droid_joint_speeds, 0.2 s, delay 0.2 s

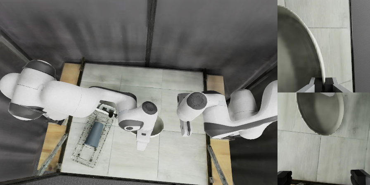R joints 1 -39 1 -157 1 116 45, -48 -219 323, 0 -3 -100, 99 13 -1, 78. L joints -12 18 25 -116 -33 126 61, -144 -28 217, -31 6 -95, -95 7 32, 4. Camera -266 -5 1234, 34 2 -94, 9 -100 2

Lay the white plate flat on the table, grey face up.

[0.00, 0.00, 0.00, 0.00, 0.00, 0.00, 0.00, 0.00, -0.12, 0.38, 0.03, 0.15, 0.27, 0.31, -0.27, 1.00]
